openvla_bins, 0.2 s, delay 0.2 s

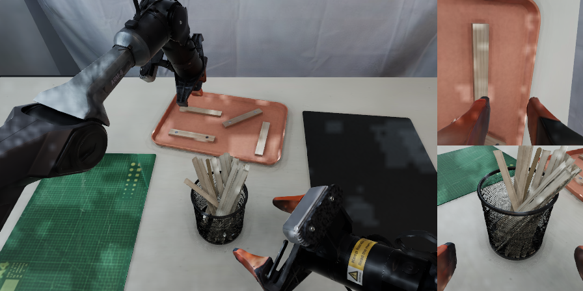R 68 121 436, -68 -9 73, 64 -55 53, 98. L -47 -140 688, 20 30 93, 19 -95 27, 28. Camera 483, -1 -70 -72

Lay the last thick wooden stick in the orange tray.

128 128 128 128 128 128 255 128 128 128 128 128 128 73
